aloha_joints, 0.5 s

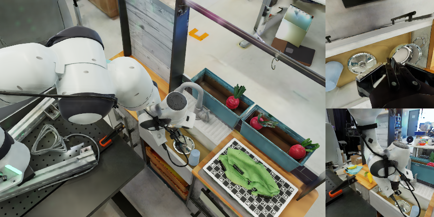R joints -38 69 17 -100 -5 168 -15, 562 -156 -21, 12 22 -97, 19 95 24, 6. Camera 145 -595 1044, 36 42 -83, 75 -66 -1
[-0.656, 1.211, 0.294, -1.743, -0.086, 2.941, -0.258, 0.08]

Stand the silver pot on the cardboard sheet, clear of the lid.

[-0.621, 1.305, 0.275, -1.631, -0.094, 2.904, -0.260, 0.00]
